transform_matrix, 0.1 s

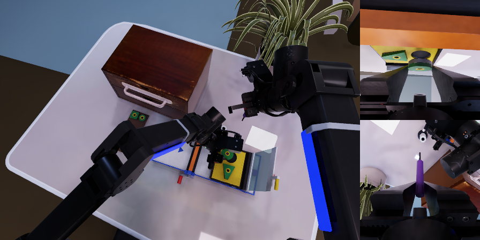R 521 -121 313, 33 20 -92, -51 86 0, 13. L 436 -118 82, 2 -65 -76, 100 6 -2, 45. Camera 225 -25 803, 36 14 -92, 32 -95 -2
right matrix: -0.794 -0.513 0.326 0.521 -0.474 0.858 0.197 -0.121 -0.381 0.002 -0.924 0.313; gripper: 0.013
left matrix: -0.055 0.998 0.021 0.436 0.754 0.056 -0.655 -0.118 -0.655 -0.020 -0.756 0.082; gripper: 0.045

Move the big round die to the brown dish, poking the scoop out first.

right matrix: -0.801 -0.512 0.309 0.518 -0.475 0.859 0.192 -0.119 -0.364 0.007 -0.932 0.312; gripper: 0.004
left matrix: -0.057 0.997 0.045 0.422 0.708 0.072 -0.703 -0.085 -0.704 -0.009 -0.710 0.116; gripper: 0.035
